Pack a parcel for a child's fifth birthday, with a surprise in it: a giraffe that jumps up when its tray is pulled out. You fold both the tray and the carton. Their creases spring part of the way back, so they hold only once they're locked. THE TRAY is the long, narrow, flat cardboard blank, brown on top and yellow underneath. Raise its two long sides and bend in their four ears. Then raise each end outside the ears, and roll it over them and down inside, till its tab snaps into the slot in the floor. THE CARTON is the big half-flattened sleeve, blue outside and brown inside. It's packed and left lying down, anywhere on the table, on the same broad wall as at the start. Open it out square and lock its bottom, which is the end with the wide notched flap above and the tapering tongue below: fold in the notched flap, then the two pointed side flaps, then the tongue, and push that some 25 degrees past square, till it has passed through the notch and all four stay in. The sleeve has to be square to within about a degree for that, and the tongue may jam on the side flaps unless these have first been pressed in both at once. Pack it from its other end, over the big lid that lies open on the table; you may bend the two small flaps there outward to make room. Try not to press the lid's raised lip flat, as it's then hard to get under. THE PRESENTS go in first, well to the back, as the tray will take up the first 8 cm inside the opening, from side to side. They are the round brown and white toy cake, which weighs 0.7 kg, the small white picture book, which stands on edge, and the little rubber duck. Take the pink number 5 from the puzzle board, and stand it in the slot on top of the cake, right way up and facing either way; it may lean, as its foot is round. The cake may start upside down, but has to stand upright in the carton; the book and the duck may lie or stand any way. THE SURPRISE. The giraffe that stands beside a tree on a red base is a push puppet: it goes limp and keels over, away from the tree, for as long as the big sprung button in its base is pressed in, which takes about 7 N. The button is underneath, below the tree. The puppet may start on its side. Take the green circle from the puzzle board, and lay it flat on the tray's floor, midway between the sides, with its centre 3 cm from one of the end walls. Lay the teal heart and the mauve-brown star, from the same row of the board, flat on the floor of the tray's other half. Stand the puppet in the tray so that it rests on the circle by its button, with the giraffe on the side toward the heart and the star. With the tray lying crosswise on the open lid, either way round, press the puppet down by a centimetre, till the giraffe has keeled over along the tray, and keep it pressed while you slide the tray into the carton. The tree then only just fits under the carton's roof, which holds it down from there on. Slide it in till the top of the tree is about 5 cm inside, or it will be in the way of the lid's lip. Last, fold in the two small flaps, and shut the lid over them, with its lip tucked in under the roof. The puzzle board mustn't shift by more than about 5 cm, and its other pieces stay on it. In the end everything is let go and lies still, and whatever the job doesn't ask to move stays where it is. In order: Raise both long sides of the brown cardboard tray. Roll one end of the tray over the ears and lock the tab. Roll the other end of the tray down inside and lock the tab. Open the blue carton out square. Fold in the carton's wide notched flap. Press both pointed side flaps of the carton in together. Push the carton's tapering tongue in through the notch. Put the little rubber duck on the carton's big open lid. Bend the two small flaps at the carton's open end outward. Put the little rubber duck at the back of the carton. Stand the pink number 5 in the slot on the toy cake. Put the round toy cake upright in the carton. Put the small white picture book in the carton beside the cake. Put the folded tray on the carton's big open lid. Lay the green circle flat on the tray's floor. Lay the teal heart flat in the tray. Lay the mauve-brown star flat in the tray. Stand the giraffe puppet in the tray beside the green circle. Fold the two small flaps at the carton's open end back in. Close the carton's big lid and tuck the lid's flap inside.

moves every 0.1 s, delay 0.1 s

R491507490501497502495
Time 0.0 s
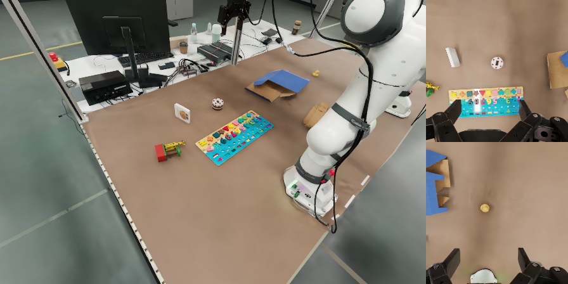C548 R723583631511599490562502578087e795528549 L523580478499600506577497564088e597527381

R482514481502494504495
R476519474503492504500
R485513483502495503500
R486512486502495503495
R483514483502494504495
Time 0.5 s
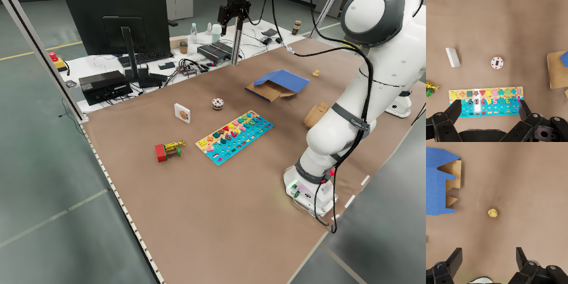C548 R715590622506600494553502585081e797526544 L523580478499600506577497564088e597527381

R478518474503492504500
R485513482502495503500
R487512486502495503495
R483514483502494504495
R477519475503493504500
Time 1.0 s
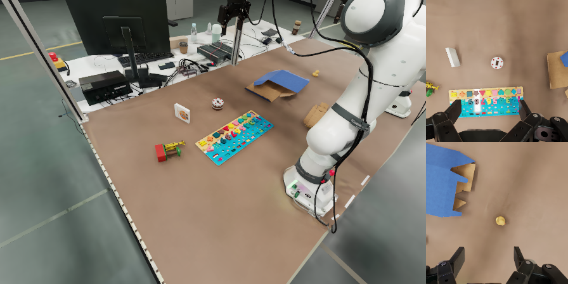C548 R705597612500600498542502591072e799525540 L523580478499600506577497564088e597527381

R485513482503495503500
R486511486503495503495
R483513483503494503495
R477519475503493503500
R485514483503495503500
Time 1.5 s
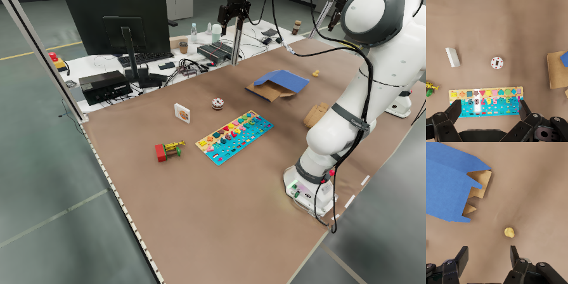C548 R695605600495600502531499595067e800524537 L523580478499600506577497564088e597527381

R487511487503495503495 L512508504501503500500
R484513483503494503495 L524517507501507499500
R477518475504492503500 L532522509502508499500
R484514484503495502500 L520515505502505499500
R486512486503496502495 L518513505502506499500
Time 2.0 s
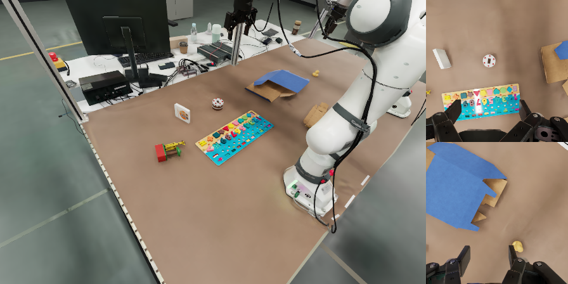C548 R686612591490599507520496598062e800524535 L533587482501600508582495557088e600526378

R483513484503494503495 L523516506502508499500
R478518475505492503500 L531521509503508499500
R486514484503495502500 L521515505502505500500
R489511486503496502496 L518513504502505500500
R488513483504494502500 L522516507502507500500
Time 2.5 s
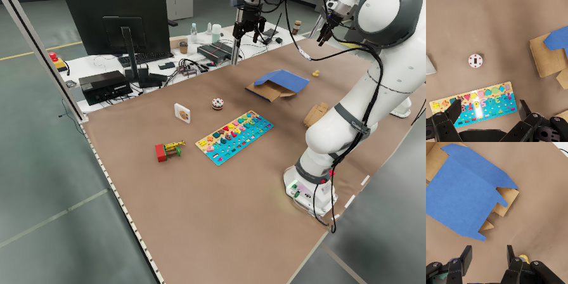C548 R679618582485598510511491599057e798525534 L544595485504599510588492546088e603525375

R484519474505492503500 L531521510503508499500
R489514482503495502500 L521515506502505499500
R492511486503496502495 L519513504502505499500
R492512482504494502495 L523515506502507500500
R489518472505492503500 L531521509503509500500
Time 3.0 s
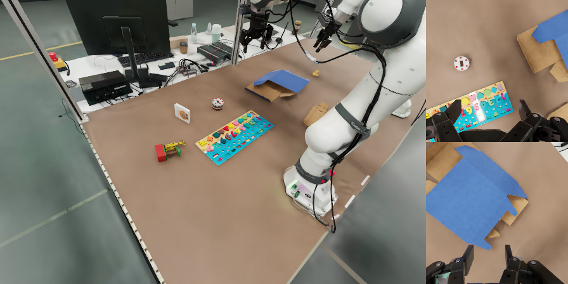C548 R673625572480597514500485599049e797525533 L555603489506599512593490536088e605525374

R494514482504495502500 L520515506502506500500
R496512486504496502500 L518513503502505499500
R496513480504494502500 L523515503503507499500
R495518470505493503500 L532521506503508499500
R497512481504496502500 L521515503502505500500
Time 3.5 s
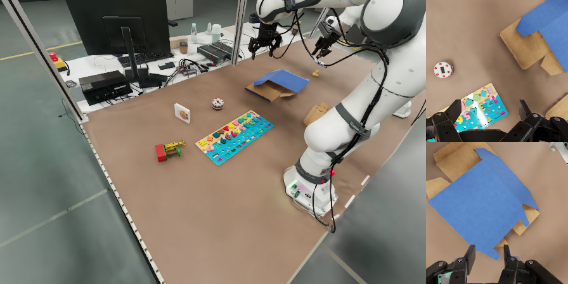C548 R670634558474595519488477597047e796525532 L570613492509598515597488522088e607524372

R500511485504496502494 L519512502502505500500
R501513480505494501494 L523514501503507500500
R502519469505493502495 L532521502504509499500
R501512480504496502500 L520514501503505500500
R502510484504496502500 L518512500502505500500
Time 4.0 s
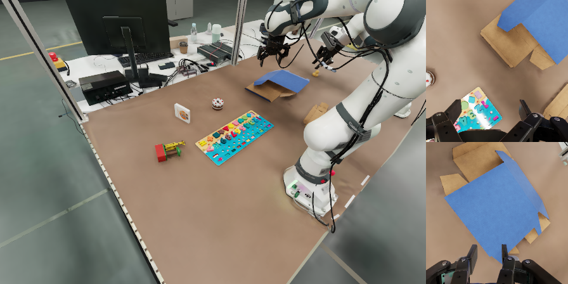C548 R671640547469592523479470593041e795525530 L582622494511598518599487510088e609524371

R505513479505494502500 L523514498502507500500
R508519468505493502500 L532521498503508500500
R506512481504496501500 L519514499503505500500
R505509484504496501494 L517511497503505500500
R507512478505494501494 L522513496503507499500
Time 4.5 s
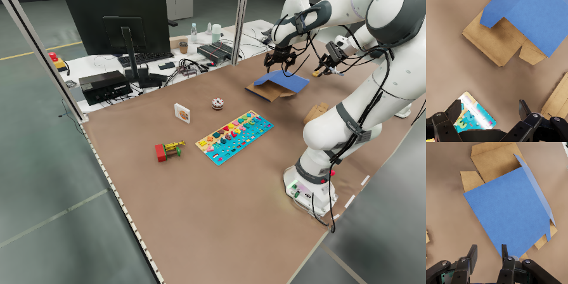C548 R673646537465589527471462588039e795525529 L592628493513597520599487498088e610524370

R513518467506493502500 L532520495503508499500
R509512479504496502500 L521514497503505500500
R507510482504496502500 L518511496503505500500
R508513478505495501500 L522513493503506500500
R512518468506494501500 L531519491503507500500
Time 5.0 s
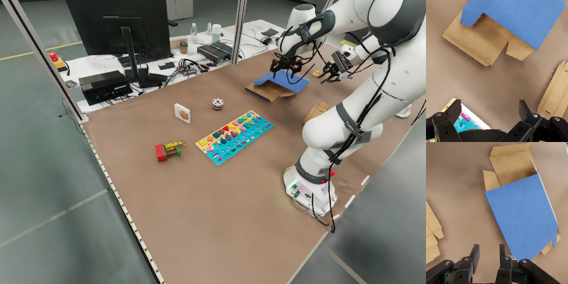C548 R678652525460586531464454581035e794525528 L604636491516596522598487487088e611524370

R508511479505496501500 L521513494503505500500
R506510481504496501495 L519512493503506500500
R509514477505495501495 L523513491503507500500
R512518469506494501500 L531518488504507500500
R508511479505496502500 L521513492503505500500
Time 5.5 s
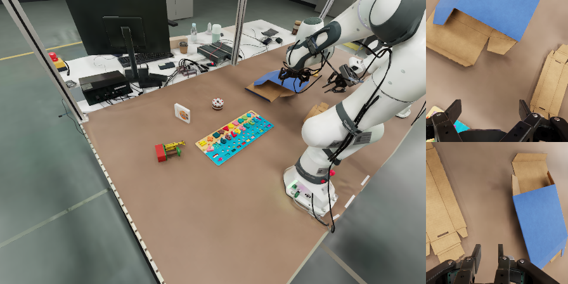C548 R685661509455582535455446571030e789527526 L619645486519595525596488473088e613524369

R506510482505497501492 L518512492503505500500
R508513477506495501492 L523513491503507501500
R511517468507494501494 L531519488504508500500
R507511478505496501500 L521514491503505500500
R506511482505497501500 L518512493503505500500
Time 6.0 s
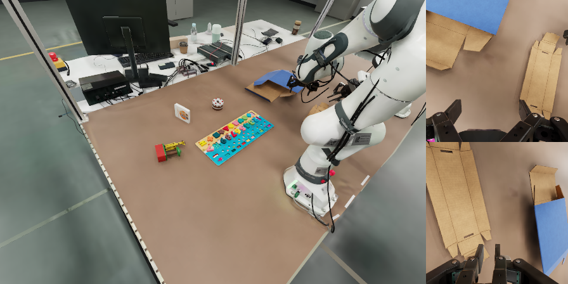C548 R690667498451579538451439562022e783529524 L630652482521594527592490463088e614524369

R507513477506495501500 L523514492503506501500
R512517468507494501500 L531520488504507500500
R507511478505497501500 L520515492504505500500
R505510481505497501500 L518512493503505500500
R507513477506495500500 L523514492503507501500
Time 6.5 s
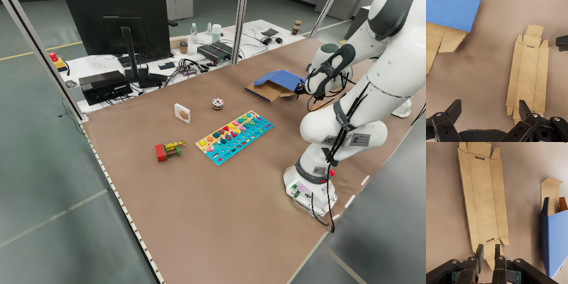C548 R694673486447574542447433551022e774534521 L642659477523593530587493452088e617525374

R512517469507495500500 L530518489504507501500
R507511478505497501500 L521514492504504501500
R500504492 L515510494503504500500
R498500501 L514508496502504500500
R498499502 L515510496502504500500
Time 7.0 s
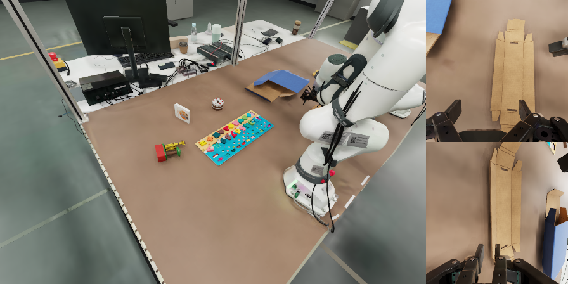C548 R698678477445571544444429544022e767538517 L653666472525591531582497443088e620526379

L509506498
L506504499
L506503499501502500500
L508504498
L507504499502501501500
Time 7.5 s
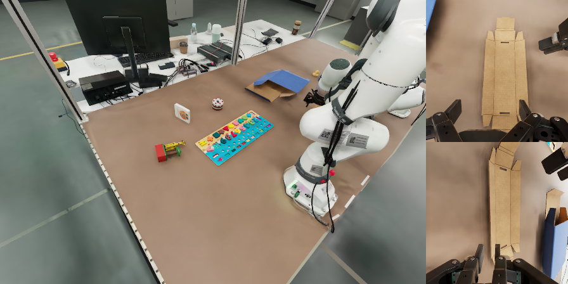C548 R698678477444571544444429543022e767538517 L657669471526591532580498440088e622527382

L506504499
L506504498501502500500
L506503499
L503502500
L502502500
